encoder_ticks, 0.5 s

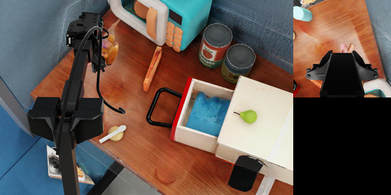R joints 38 32 -8 6 67 -125, 310 258 95, -6 7 -100, 33 94 5, 38. Camera 28 -131 915, 32 26 -91, 63 -77 0
2480,2409,1956,2115,2807,624,38

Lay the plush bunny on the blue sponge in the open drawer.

2335,2326,2014,2220,2858,692,0
